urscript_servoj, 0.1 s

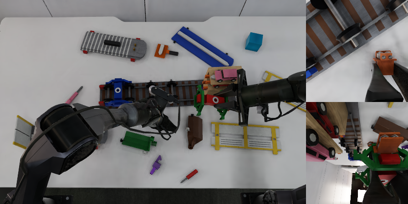R joints -11 100 -47 59 61 42, 295 -195 157, 12 76 -64, -99 9 -8, 26. L joints -50 126 -69 13 23 -31, 284 -9 15, 22 -14 -97, -50 -86 1, 25. Camera 11 5 845, 38 0 -92, -2 -100 -1
servoj([-0.1968, 1.7481, -0.8261, 1.0224, 1.0714, 0.7357]) # right
rq_move(188) # right
servoj([-0.8800, 2.2073, -1.2049, 0.2185, 0.3987, -0.5368]) # left
rq_move(190) # left

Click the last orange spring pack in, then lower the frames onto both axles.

rq_move(255) # right
servoj([-0.8772, 2.1768, -1.2113, 0.1960, 0.4395, -0.5107]) # left
rq_move(255) # left
